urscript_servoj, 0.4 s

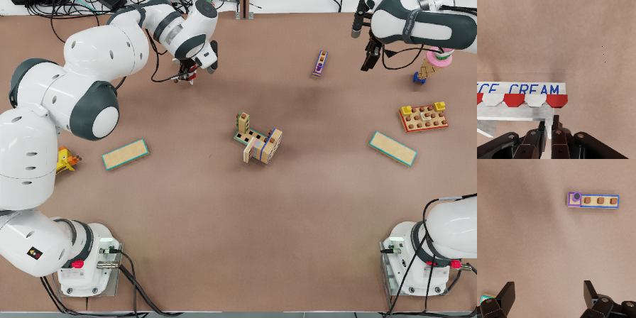R joints -7 12 20 -115 -4 127 -57, 577 -395 202, 0 0 -100, 95 -30 0, 82. L joints -33 46 3 -82 21 116 47, 623 256 61, 2 38 -92, -100 -2 -3, 9. Camera -89 23 1038, 35 1 -94, 0 -100 -1
servoj([-0.1226, 0.2088, 0.3494, -2.0012, -0.0683, 2.2117, -0.9874]) # right
rq_move(21) # right
servoj([-0.5822, 0.7947, 0.0556, -1.4321, 0.3607, 2.0196, 0.8199]) # left
rq_move(230) # left

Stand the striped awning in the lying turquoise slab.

rq_move(22) # right
servoj([-0.3881, 0.5265, -0.1072, -1.8735, 0.1248, 2.3943, 0.9847]) # left
rq_move(255) # left
